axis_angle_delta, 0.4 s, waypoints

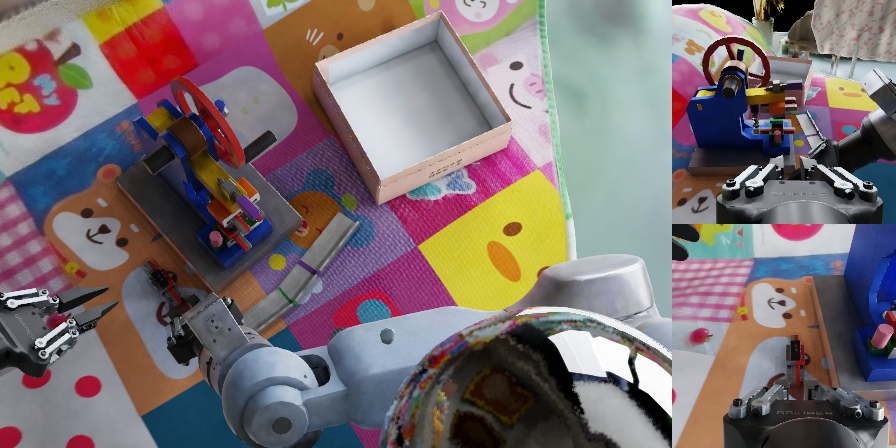R 435 132 15, 68 19 -70, 26 -96 -1, 17. L 415 197 170, 24 -82 -53, -96 -28 0, 19. Camera 33 93 1113, 35 -15 -92, -40 -92 0

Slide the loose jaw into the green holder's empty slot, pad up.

right position: 0.8 0.1 -0.7; rotation: 0.53 -0.64 -0.55 0.2; gripper: 1.6
left position: 0.0 0.0 0.0; rotation: 0.16 -0.62 -0.77 0.1; gripper: 1.9
